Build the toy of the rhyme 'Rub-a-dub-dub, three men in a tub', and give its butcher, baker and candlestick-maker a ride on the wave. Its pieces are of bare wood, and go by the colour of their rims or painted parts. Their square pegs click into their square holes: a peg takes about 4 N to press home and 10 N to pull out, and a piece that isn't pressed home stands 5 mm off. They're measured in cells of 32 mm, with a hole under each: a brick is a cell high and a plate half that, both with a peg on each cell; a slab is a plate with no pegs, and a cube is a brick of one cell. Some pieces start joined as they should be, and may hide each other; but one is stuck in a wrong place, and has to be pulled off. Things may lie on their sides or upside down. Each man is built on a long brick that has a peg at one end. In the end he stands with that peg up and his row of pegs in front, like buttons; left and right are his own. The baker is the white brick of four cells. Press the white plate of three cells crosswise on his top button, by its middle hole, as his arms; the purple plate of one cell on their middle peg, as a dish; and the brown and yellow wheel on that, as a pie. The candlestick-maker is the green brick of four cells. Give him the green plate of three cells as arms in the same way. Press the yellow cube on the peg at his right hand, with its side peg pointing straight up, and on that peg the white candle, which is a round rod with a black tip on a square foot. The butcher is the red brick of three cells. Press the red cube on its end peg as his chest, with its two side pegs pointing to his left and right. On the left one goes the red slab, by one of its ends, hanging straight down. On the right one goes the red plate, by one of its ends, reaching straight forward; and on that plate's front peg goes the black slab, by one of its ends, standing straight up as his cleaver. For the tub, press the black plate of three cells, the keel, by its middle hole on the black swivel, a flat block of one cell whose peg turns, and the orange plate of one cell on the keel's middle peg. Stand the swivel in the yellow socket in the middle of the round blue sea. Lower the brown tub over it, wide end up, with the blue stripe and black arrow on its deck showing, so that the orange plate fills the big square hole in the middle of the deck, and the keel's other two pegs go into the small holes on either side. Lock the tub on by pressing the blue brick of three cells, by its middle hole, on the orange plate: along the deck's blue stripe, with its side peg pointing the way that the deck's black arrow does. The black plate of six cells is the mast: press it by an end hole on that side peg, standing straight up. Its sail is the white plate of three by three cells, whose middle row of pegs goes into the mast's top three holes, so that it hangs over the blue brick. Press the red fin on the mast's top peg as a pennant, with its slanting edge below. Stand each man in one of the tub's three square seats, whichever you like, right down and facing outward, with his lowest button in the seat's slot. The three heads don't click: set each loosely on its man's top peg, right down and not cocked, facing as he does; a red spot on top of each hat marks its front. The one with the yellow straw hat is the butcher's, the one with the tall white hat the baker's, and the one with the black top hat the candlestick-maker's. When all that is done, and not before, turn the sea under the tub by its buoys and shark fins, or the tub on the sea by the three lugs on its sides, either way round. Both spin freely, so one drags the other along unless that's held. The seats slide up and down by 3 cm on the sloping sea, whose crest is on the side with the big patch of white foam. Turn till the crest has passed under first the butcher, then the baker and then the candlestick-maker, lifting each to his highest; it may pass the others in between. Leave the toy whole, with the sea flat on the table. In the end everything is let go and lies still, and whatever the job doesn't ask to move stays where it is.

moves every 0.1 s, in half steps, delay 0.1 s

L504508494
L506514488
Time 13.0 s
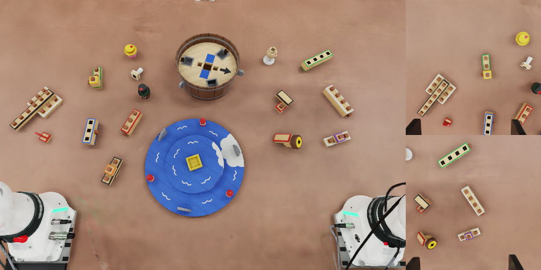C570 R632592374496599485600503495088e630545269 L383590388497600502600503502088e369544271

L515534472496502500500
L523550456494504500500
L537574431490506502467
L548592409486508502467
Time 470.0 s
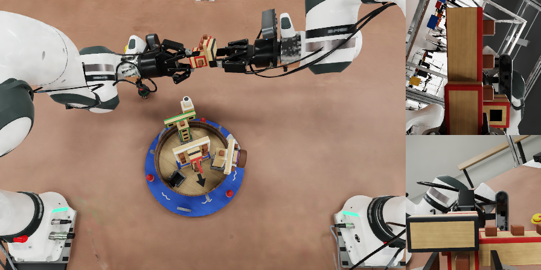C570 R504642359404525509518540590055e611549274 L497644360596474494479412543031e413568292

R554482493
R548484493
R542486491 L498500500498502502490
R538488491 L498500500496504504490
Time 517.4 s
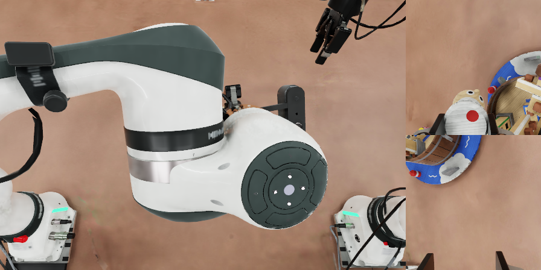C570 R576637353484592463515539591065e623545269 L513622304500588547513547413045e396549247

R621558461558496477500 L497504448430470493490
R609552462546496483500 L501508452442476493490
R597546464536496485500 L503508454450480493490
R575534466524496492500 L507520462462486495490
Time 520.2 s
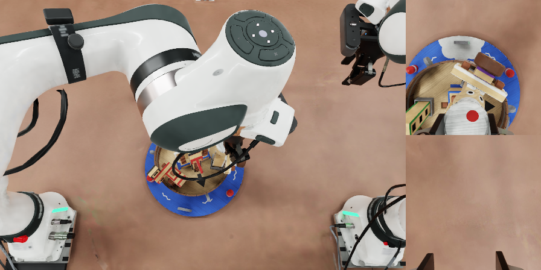C570 R599648349500600501517499599065e625544236 L511636294500600500535500406045e400551251

L494500496
L494500498
L496500498
hold
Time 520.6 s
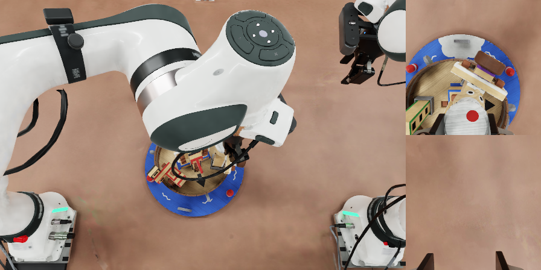C570 R599648349500600500517500599065e625544237 L510636294499600500535500406045e400551251

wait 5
L500504498500498500490
L500508496500496500490
L500510496
L500514496
L500514496
L500514496
L500512496
L502512498
L502512498
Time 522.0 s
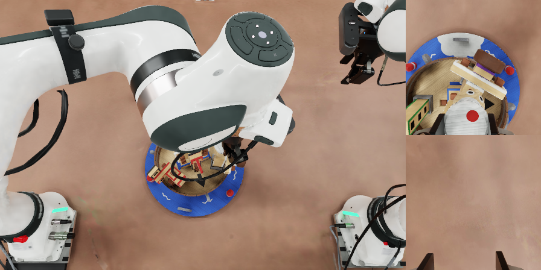C570 R599648349500600500517500599065e625544237 L510637293498600499535500406045e400551251

L504510498
L506508500
L506504500
L504502500
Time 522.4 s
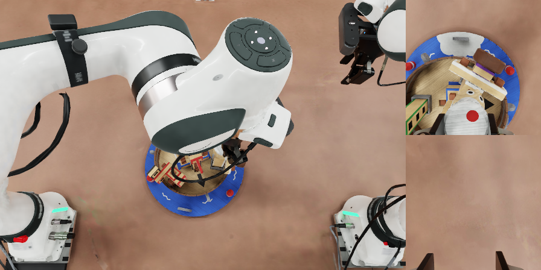C570 R599648349500600500517500599065e625544237 L510638293498600499536500407045e400551251

L502502502
hold
hold
L502502502
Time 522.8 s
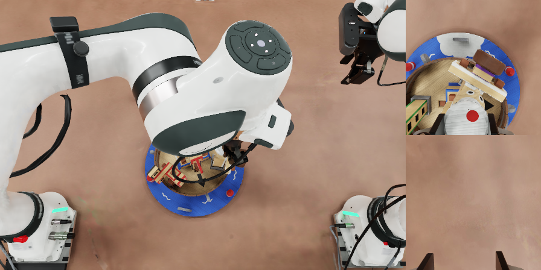C570 R599648349500600500517500599065e625544237 L510639293499600499536500407045e401551250

L502502500
L500504500
L500504500
L500506500
L500508500
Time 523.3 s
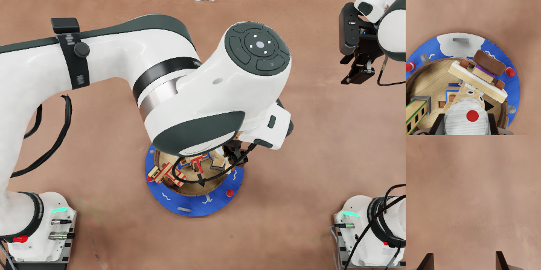C570 R599648349500600500517500599065e625544237 L510639293499600499536500407045e401551250

L500510500
L500510500
L500510500
L500508500
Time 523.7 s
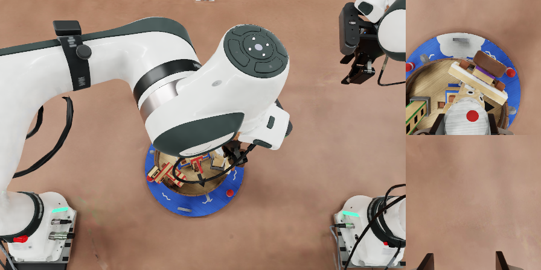C570 R599648349500600500517500599065e625544237 L510640293499600499537500407045e401551250

L500508500
L500508498
L500506498
L500504498
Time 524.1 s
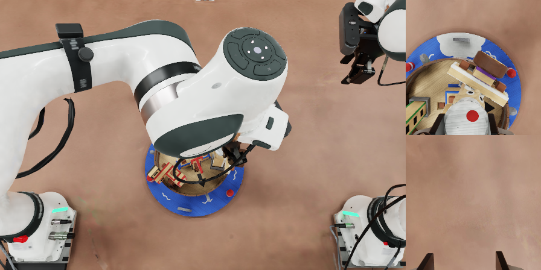C570 R599648349500600500517500599065e625544237 L510641293499600500537500407045e401551250

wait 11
L498502500
L498500500
L498500500500500500524
L498500500500500500524
L498500500500500500524
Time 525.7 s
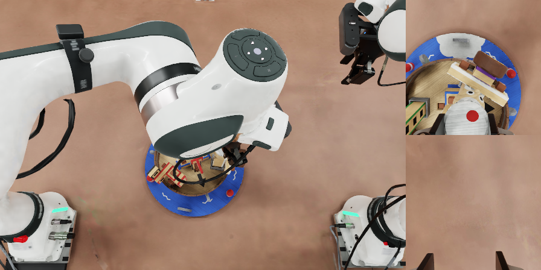C570 R599648349500600500517500599065e625544237 L510641293499600500537500407048e401551250

L500498500500500500518
L504492504500500498505
L506488504
L504488504
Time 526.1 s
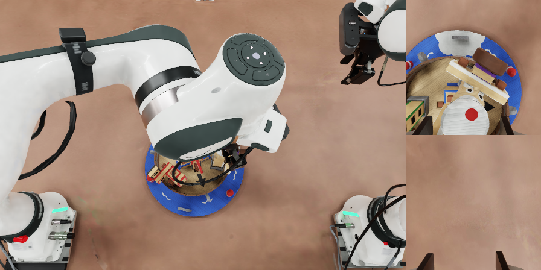C570 R599648349500600500517500599065e625544237 L510643293498600499537500407069e401551250

L502488504
L502488502
L500490502
L498492500
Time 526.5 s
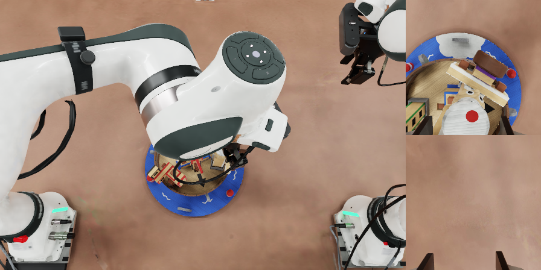C570 R599648349500600500517500599065e625544237 L510642293499600500537500407069e401551250

L496496500
L496498498
L496498496
L496492496
L496484496
L496476496
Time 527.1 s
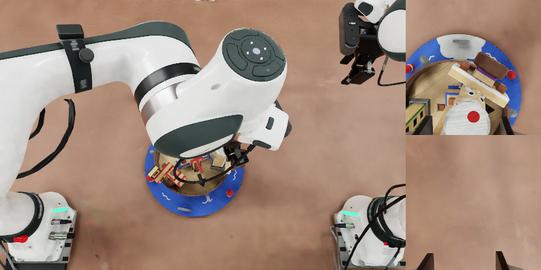C570 R599648349500600500517500599065e625544237 L511641293500600500537500407069e401551250

L496468498
L496456498
L494446500
L494450500
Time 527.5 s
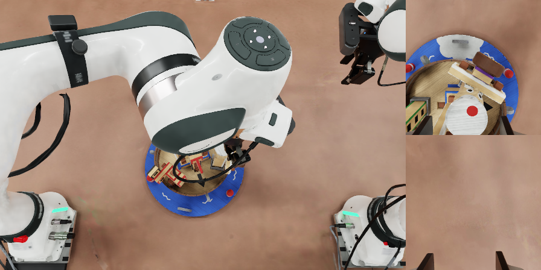C570 R599648349500600500517500599065e625544237 L511637293500600499537499407069e400551251

L494458500
L492476502
L490488502
L490496504504500504500
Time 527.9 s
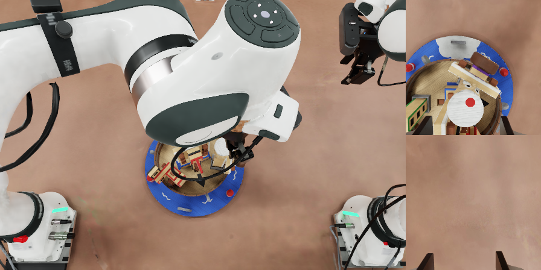C570 R599648349500600500517500599065e625544237 L511631293501600497537497407069e399550251

L490498504504500504500
L490498504504500504500
L492498504504500504500
L492498504
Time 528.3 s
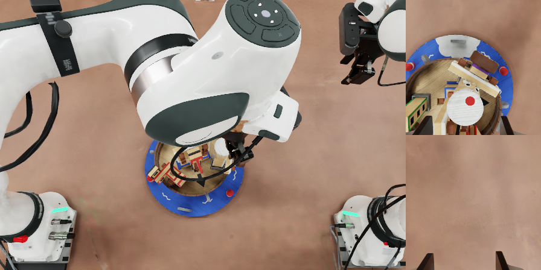C570 R599648349500600500517500599065e625544237 L511631293500600497536498407069e399550251

L494498504
L498498502
hold
hold
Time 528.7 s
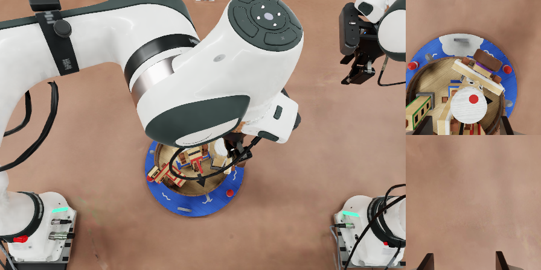C570 R599648349500600500517500599065e625544237 L510631293499600499536500407069e399550251

hold
hold
hold
L500490500
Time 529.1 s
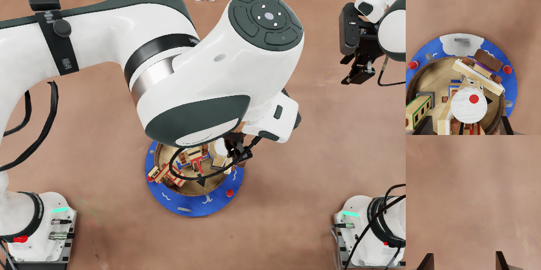C570 R599648349500600500517500599065e625544237 L510631293499600499536500407069e399550251

L502482502500498500500
L514474522500492500500
L529470541500488500500
L552476577500478500485
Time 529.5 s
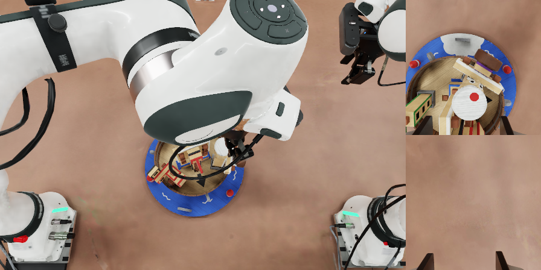C570 R599648349500600500517500599065e625544237 L510628294499600499538500407069e400551252

L576490604500468500485
L579510628502460502486
L575528642504456504500
L541538651504448506500
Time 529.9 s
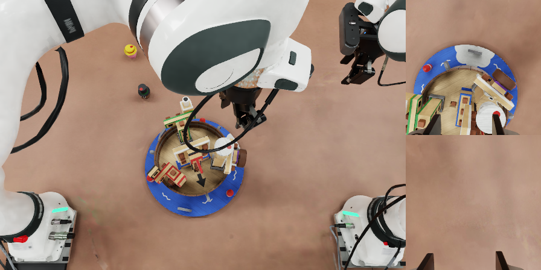C570 R599648349500600500517500599065e625544237 L515621308501600497552497415054e408555254

L511536654504444504500
L475528651502438502500
L451518645498434498500
L431512637498430496500e523522530
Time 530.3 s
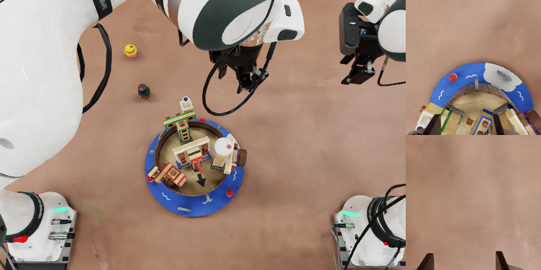C570 R599648349500600500517500599065e625544237 L514625330498600501575502434054e419562259

L421512632496426496500e517518526
L413522626498424498500
L408532620498424498500
L404548614498422498500
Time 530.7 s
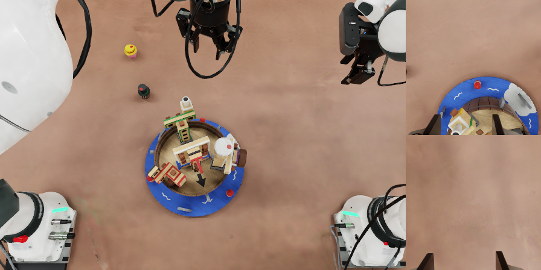C570 R599648349500600500517500599065e625544237 L499623350498600500594502466054e419563263

L400558610498422496500
L396576600500422496500
L396590594502422496500
L396610576504422496500
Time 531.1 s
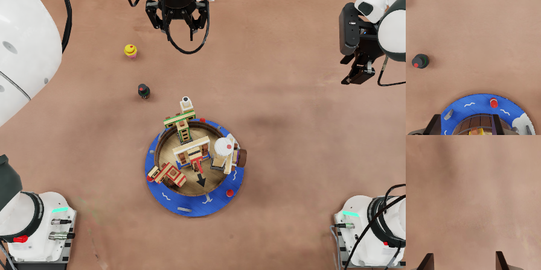C570 R599648349500600500517500599065e625544237 L482627364498600498600503505054e418562266

L395624564504422496500
L401640540504424496500
L402650524506426498500
L408656506506430498500
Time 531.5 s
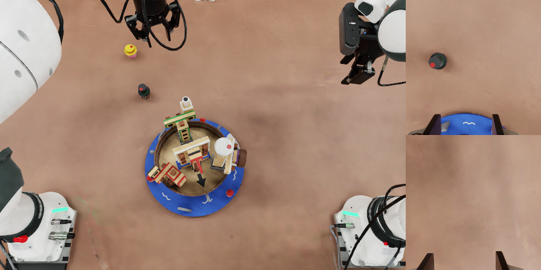C570 R599648349500600500517500599065e625544237 L466642371499600496591502542054e418562265

L408660498508432500500
L408662494508436500500e555548457
L406660496510440502500e557554465
L410650502510448504500
